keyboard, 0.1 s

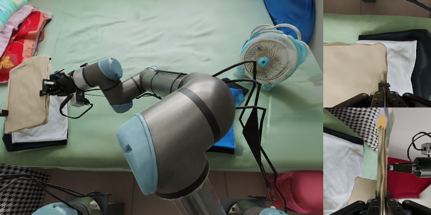R -450 580 353, -93 36 -8, -33 -91 -24, 9. L -624 631 295, 32 92 23, -93 35 -9, 4. Camera 814, -1 89 45, 100 1 0

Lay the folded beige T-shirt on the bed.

R> d16 w12 k1 e1 x9 L> d16 w13 e1 x3
